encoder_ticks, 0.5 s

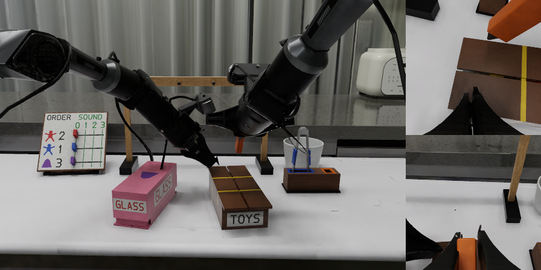R joints 31 103 -53 48 -27 -32, 451 -114 153, 90 13 -42, 13 -99 -3, 12. L joints -24 139 -113 -46 47 75, 483 -47 72, 20 -65 -73, -95 -30 0, 0. Camera -271 -71 323, 97 5 -25, 5 -100 0
2399,3220,1440,2594,1742,1683,12,1779,3633,763,1522,2584,2897,0

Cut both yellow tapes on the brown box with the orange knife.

2433,3267,1431,2567,1701,1712,0,1779,3633,763,1522,2584,2897,0
